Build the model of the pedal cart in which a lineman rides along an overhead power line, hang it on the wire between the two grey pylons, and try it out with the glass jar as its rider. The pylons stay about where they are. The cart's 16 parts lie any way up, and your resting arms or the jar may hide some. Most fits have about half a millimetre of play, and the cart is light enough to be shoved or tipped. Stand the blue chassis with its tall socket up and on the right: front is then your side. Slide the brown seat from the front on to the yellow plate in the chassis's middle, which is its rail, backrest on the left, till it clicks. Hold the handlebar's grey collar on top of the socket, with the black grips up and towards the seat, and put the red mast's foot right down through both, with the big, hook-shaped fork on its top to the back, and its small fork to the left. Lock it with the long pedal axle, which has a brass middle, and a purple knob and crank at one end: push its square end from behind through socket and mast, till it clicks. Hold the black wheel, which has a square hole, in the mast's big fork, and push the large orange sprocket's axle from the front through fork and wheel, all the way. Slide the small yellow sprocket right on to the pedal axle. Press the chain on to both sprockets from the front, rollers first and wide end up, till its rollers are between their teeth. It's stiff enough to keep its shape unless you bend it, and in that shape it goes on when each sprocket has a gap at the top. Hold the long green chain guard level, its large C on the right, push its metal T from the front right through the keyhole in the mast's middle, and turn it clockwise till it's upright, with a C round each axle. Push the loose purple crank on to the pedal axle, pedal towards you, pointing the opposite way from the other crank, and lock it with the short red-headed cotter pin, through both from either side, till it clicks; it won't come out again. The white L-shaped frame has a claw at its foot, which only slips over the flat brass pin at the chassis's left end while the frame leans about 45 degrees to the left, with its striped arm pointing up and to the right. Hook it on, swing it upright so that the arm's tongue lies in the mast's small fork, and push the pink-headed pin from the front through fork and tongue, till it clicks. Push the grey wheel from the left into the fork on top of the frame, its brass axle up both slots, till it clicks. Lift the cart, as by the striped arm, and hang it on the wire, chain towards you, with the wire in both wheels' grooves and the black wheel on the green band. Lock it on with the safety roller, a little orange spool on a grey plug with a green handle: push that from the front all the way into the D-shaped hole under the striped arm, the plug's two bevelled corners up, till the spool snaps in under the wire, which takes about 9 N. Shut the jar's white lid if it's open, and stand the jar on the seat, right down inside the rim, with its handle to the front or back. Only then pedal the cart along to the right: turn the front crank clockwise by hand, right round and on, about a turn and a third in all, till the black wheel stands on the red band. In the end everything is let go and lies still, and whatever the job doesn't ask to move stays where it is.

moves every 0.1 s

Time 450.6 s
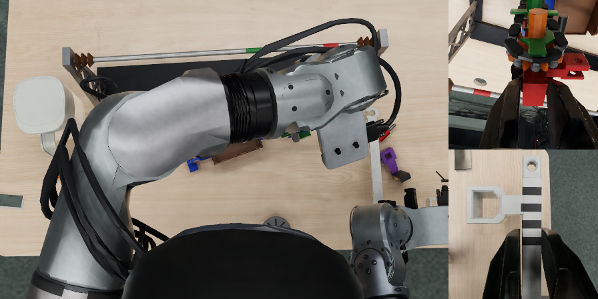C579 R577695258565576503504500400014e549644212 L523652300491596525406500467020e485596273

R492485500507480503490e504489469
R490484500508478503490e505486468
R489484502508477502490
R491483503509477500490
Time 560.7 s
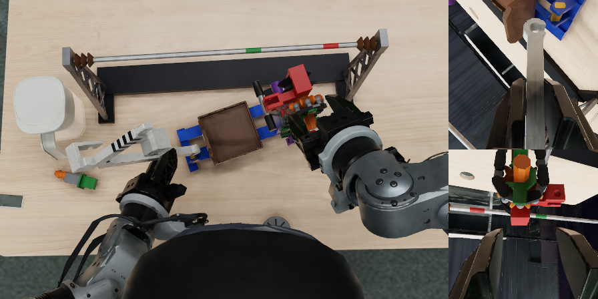C579 R524645293473570566407499463042e574625245 L479686286524553581432569475014e438638225

R506501504500504500500
R506501504500503500500
R506501504500503500500
R507501504500504499500
R508502504500504499500
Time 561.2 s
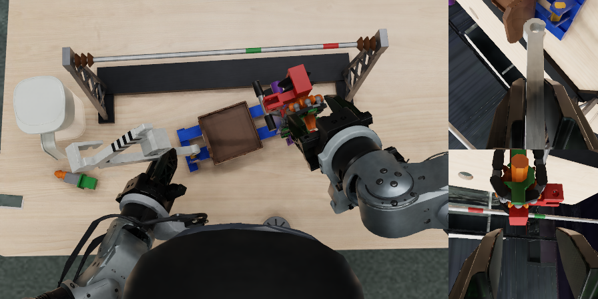C579 R524645293472570566407498463042e574625245 L479686286524553581432569475014e438638225

R507502504500504499500
R507502504500504499500
R507501504500504499500
R506501504500504499500
R506501504500504500500
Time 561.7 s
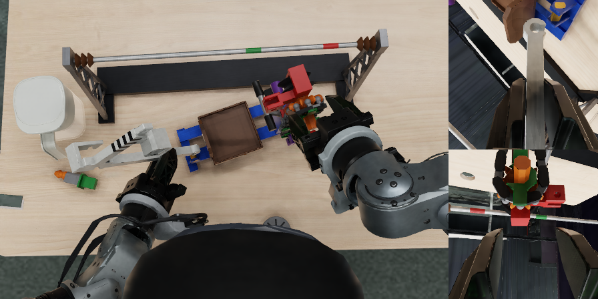C579 R524645293473570566407499463042e574625245 L479686286524553581432569475014e438638225

R506501504500503500500
R506501504500503500500
R507501504500504499500
R508501504500504499500
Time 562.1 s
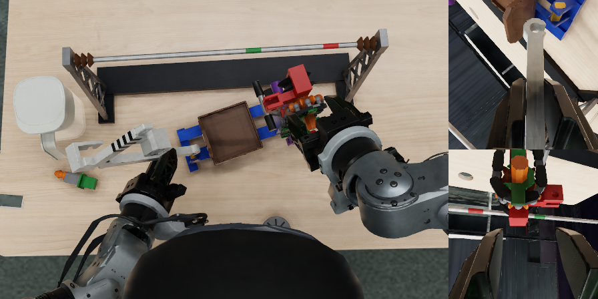C579 R524645293472570566407498463042e574625245 L479686286524553581432569475014e438638225

R507501504500504499500
R507501504500504499500
R507501504500504499500
R506501504500504500500
